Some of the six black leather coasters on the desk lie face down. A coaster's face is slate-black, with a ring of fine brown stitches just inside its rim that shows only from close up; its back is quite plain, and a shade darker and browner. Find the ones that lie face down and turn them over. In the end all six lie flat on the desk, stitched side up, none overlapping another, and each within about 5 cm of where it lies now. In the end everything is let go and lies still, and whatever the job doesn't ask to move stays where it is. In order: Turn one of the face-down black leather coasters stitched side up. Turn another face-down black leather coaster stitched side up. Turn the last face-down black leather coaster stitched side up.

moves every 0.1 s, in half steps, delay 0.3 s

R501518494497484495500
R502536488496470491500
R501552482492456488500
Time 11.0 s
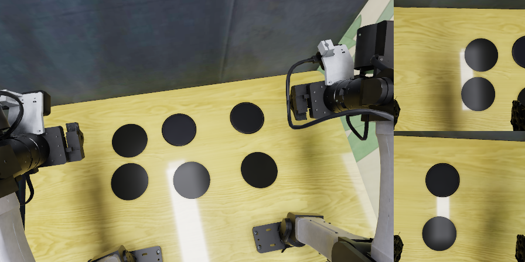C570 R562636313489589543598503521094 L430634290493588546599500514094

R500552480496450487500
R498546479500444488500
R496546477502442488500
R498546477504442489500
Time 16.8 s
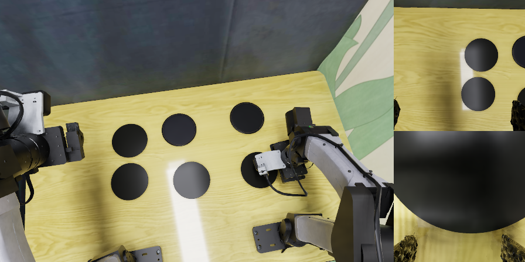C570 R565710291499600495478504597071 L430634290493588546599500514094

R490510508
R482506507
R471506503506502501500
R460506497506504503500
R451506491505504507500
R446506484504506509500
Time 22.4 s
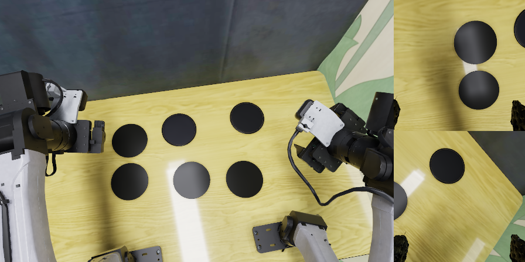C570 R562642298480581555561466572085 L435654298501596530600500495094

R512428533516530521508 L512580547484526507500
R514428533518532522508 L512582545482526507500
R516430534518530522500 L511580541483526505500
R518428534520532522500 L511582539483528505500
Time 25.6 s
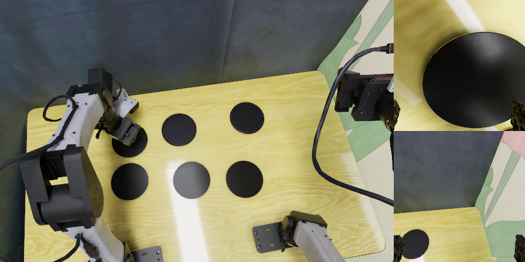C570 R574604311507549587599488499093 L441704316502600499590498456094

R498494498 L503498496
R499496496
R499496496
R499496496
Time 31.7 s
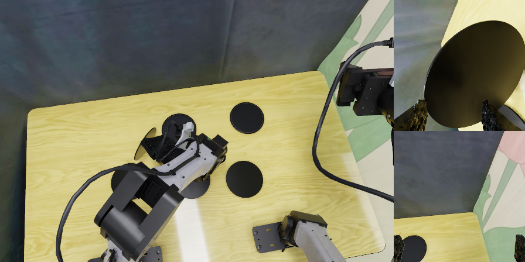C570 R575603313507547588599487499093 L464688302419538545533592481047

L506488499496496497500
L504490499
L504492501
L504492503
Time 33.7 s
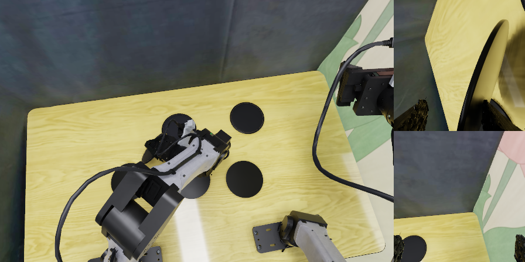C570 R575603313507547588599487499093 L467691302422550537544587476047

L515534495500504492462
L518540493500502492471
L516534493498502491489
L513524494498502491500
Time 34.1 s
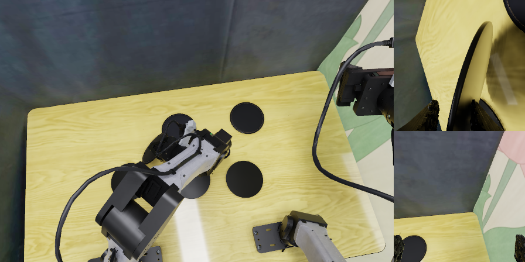C570 R575603313507547588599487499093 L468693302424554536548584475020

L495494503500502492500
L482470511501502494500
L458466529501504492498
L439464545502502488498
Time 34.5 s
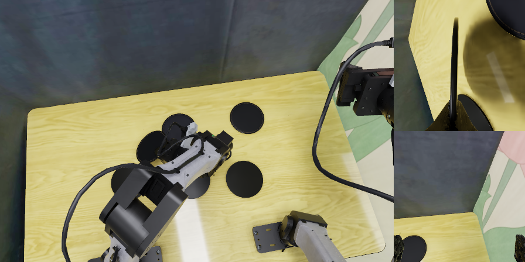C570 R575603313507547588599487499093 L470696301425556535549583473003

L430470556503504486498
L433478563501506486498
L441484564501510486498
L445484565501510484498
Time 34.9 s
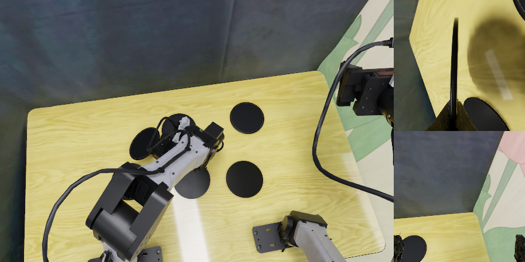C570 R575603313507547588599487499093 L463693304426559532552581472003

L457494555505512487498
L469502545508512489498
L489506535511512494498
L499506528511510494498
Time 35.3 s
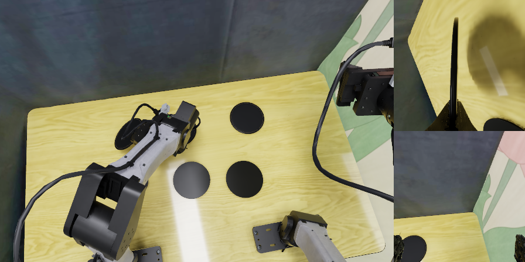C570 R575603313507547588599487499093 L451692311428564528556577470003

L499506526513508494524
L493510525513506494524
L501520516511504494531
L510528510511502496515
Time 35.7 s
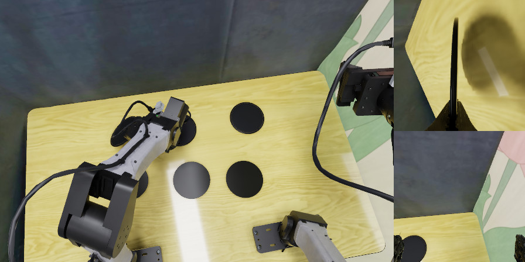C570 R575603313507547588599487499093 L448695314430565529556575466006

L523532506511502496510
L529540499509502496500
L535540496511502496500
L538534495511502496500
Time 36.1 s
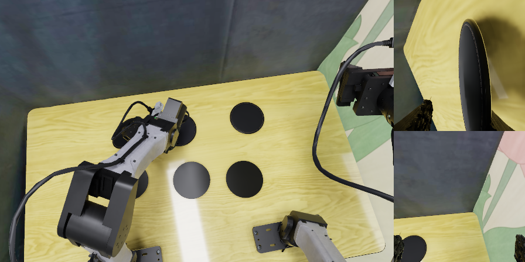C570 R575603313507547588599487499093 L447697314431565530557575467040

L547524490513500496500
L552516485513498496500
L552494483511498496500
L546474480509498498500
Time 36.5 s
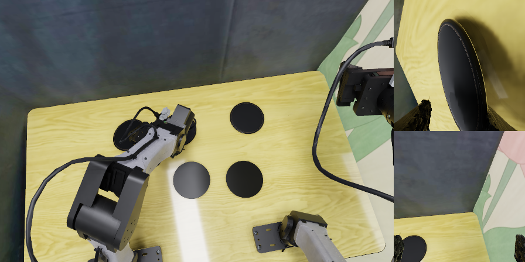C570 R575603313507547588599487499093 L452702312431566531556575465042

L535444488509496498500
L526426491507496497500
L511438494507496497500
L503452494507498497500
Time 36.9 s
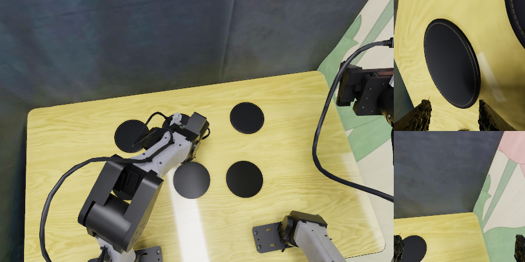C570 R575603313507547588599487499093 L461702309432565533556576467042

L501468496507498497500
L504476501507500495500
L507476505509500496500
L509478508511502494500
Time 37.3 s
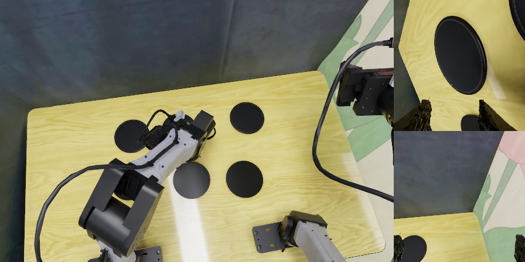C570 R575603313507547588599487499093 L462697308431565531556576467042

L507478507509502494500
L505484507509500496500
L503496505
L501504504
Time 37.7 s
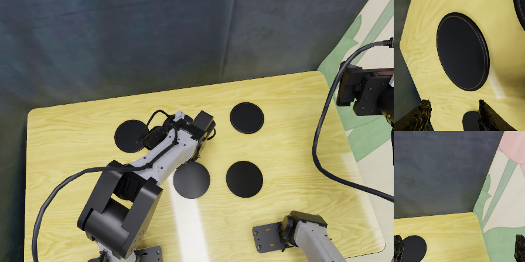C570 R575603313507547588599487499093 L462696308430565531556576467042

L501506504
L501506504
L501506504
L502506502
L502506502
L500506502
L500506500
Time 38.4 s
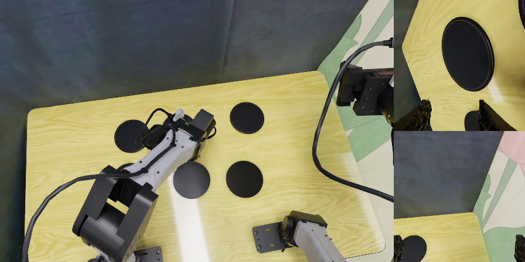C570 R575603313507547588599487499093 L463693308432565534558576470042

L500504500
L498504500
L498504498
L498496489501488494500
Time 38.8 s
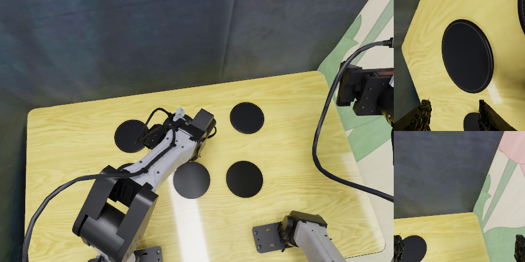C570 R575603313507547588599487499093 L463693309432565534558576471042

L500488480503474484500
L500480469504464478500
L498476459503456474500
L492476444501454474500
L491476437499452471500
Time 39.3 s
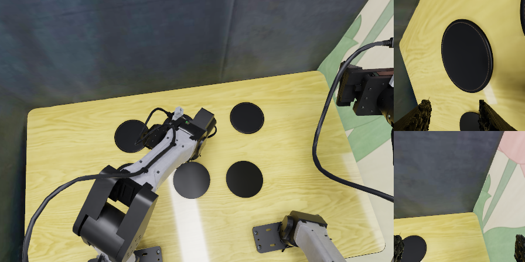C570 R575603313507547588599487499093 L464692309433567533563574477042

L490472433502450470500
L490464435504448468500
L490458435506448467507
L492458435506448467507
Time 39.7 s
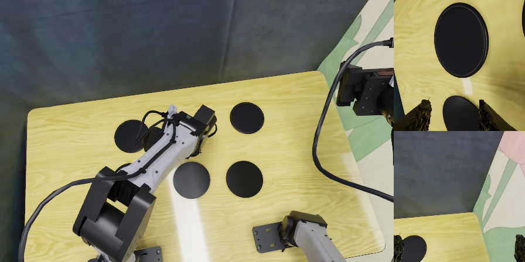C570 R575603313507547588599487499093 L465691304436574522574567493042

L492464433506448467509
L495470430504448468506
L493476428504448468508
L492482423500448469505
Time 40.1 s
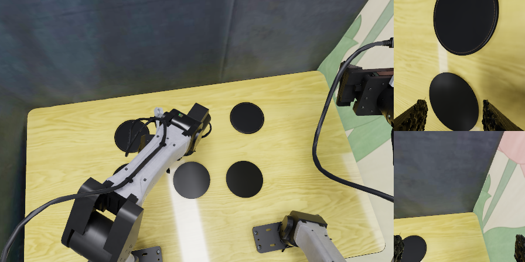C570 R575603313507547588599487499093 L464688298444582512582555515049

L490488421500450469508
L492492421498450469506
L494496424500450467508
L495496428500450467505
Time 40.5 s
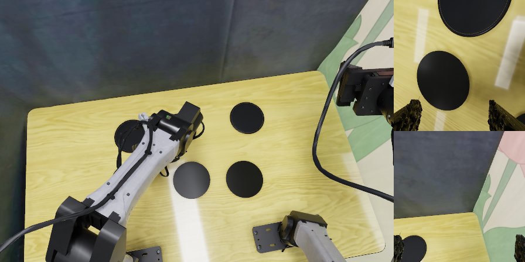C570 R575603313507547588599487499093 L465685292455589507584540538059

L498500433500450467505
L501504439502450466500
L504510446505450464500
L506514454507452465500
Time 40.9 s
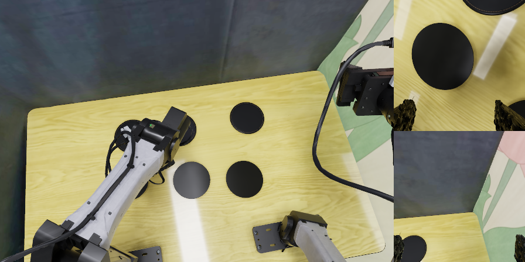C570 R575603313507547588599487499093 L463685284466594500577527558067

L511516465509452463500
L513520472511452463500
L516528479511454463500
L517532483511456465500
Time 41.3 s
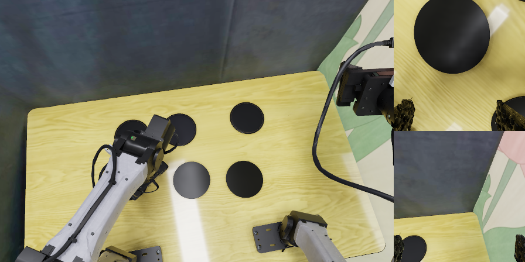C570 R575603313507547588599487499093 L462687277479598496564517575069

L518540491509470473500
L517542497506482479500
L514538501507492485500
L511532504505494487500
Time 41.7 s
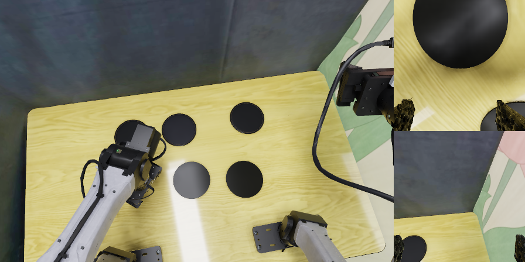C570 R575603313507547588599487499093 L462692273490599497549507587069

L510522502504496489500
L508520500502496490500
L507522495500498492500
L506524491498498491500
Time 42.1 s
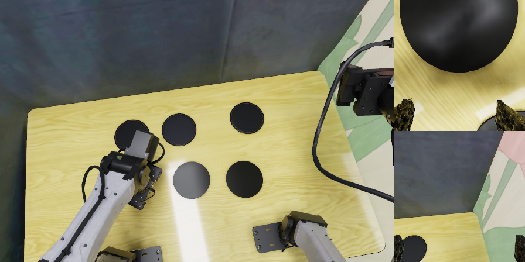C570 R575603313507547588599487499093 L463698273496600500543502590069

L506526491498498491500
L506524491498498491500
L506522491498498491500
L506516491497498493500
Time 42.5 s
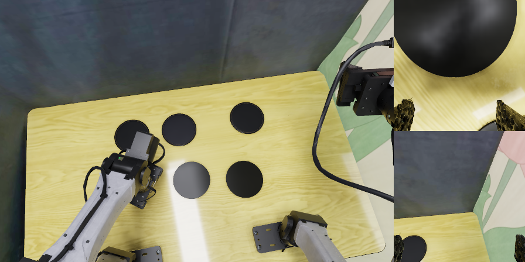C570 R575603313507547588599487499093 L463701274496600501543501590069

L506510491497498493500
L506508491497498493500
L504506489495500493500
L505506487495500493500
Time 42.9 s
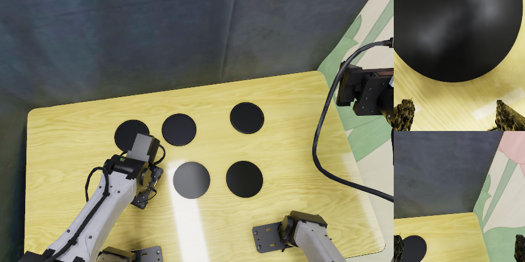C570 R575603313507547588599487499093 L463703274496600501543500590069

L505506487495500493500
L504504489495500493500
L503502493
hold
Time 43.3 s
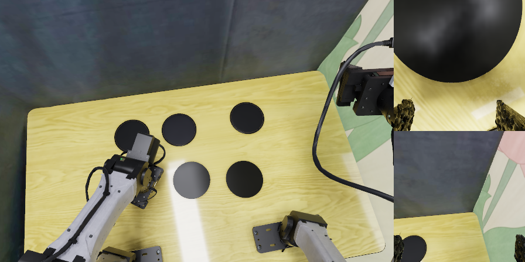C570 R575603313507547588599487499093 L463703274497600501542500591069

hold
hold
hold
hold
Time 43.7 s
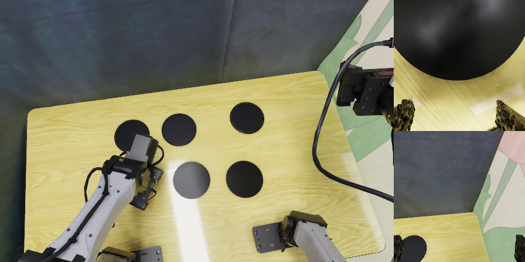C570 R575603313507547588599487499093 L464704273500600499541501591069

L502514511506502499500
L504528523511502498500
L505534519510500500500
L503534517506500499500
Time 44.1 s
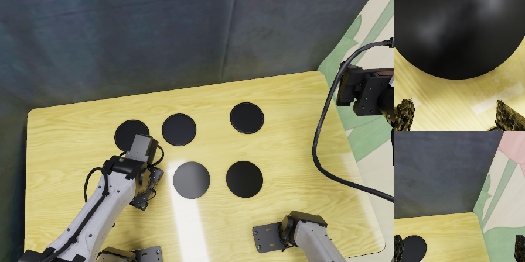C570 R575603313507547588599487499093 L464704273500600499542501591069

L502528513
L500524508
L497516504500500502500
L494510497495500503500
